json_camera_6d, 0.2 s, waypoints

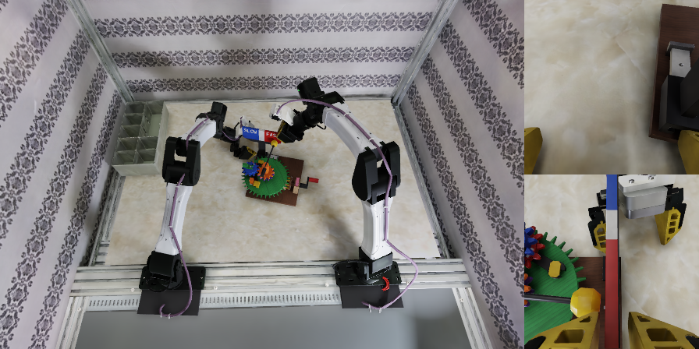R 62 -138 991, -61 26 74, 22 -85 48, 17. L -32 -122 1148, 87 25 43, 0 86 -50, 89. Camera 957, -1 -50 -87
{"right": {"position": [0.062, -0.138, 0.991], "rotation": [-0.758, -0.462, -0.461, 0.222, -0.847, 0.482], "gripper": 0.017}, "left": {"position": [-0.032, -0.122, 1.148], "rotation": [0.499, -0.433, -0.751, -0.005, 0.865, -0.502], "gripper": 0.089}}

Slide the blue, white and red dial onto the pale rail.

{"right": {"position": [0.062, -0.138, 0.991], "rotation": [-0.758, -0.462, -0.461, 0.222, -0.847, 0.482], "gripper": 0.016}, "left": {"position": [-0.027, -0.121, 1.146], "rotation": [0.499, -0.437, -0.749, -0.002, 0.863, -0.505], "gripper": 0.090}}
